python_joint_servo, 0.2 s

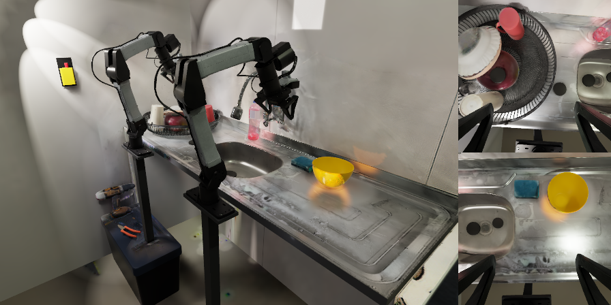R joints -11 75 89 -77 -5 -9, 280 -349 408, 46 0 -89, -1 -100 0, 98. L joints 12 76 95 -81 4 5, 279 357 431, 47 3 -88, 10 -100 1, 98. Camera -460 -996 664, 57 72 -39, 78 -62 0
right.servo_j([-0.188, 1.307, 1.553, -1.351, -0.086, -0.163])
right.gripper.move(0.098)
left.servo_j([0.207, 1.334, 1.665, -1.420, 0.065, 0.092])
left.gripper.move(0.098)

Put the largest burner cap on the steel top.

right.servo_j([-0.071, 1.214, 1.340, -1.096, -0.017, -0.021])
left.servo_j([0.206, 1.353, 1.621, -1.361, -0.025, -0.068])
